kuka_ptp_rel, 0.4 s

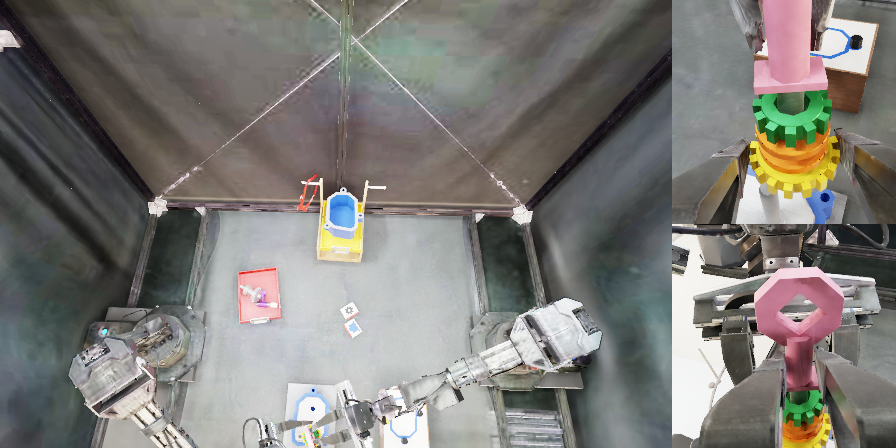R joints 23 8 28 3 -23 -4, -208 50 215, -36 91 -21, 93 36 -1, 13. L joints -53 19 26 87 68 -132, -212 57 143, 36 -88 -31, -92 -38 0, 45. Camera -167 16 1135, 44 0 -90, 2 -100 1

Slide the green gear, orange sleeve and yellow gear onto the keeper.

R: PTP_REL {A1 -0.13, A2 0.05, A3 -0.06, A4 -0.29, A5 0.00, A6 0.23}
R: GRIP(0.0)
L: GRIP(30.3)
